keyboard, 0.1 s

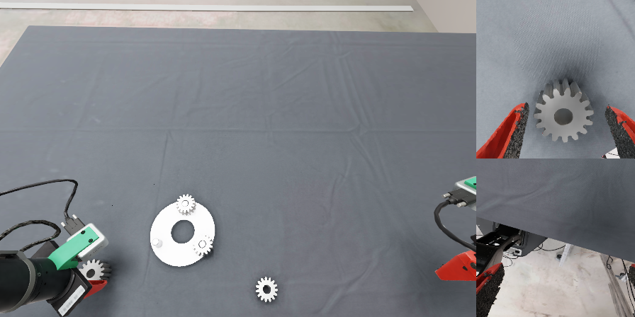R 342 349 29, -1 99 -13, 95 5 30, 98. L -260 486 22, 11 98 13, 78 0 -63, 60. Camera 534, 2 88 48, 100 -3 0

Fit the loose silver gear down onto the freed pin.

L> d14 r1 s1 e5
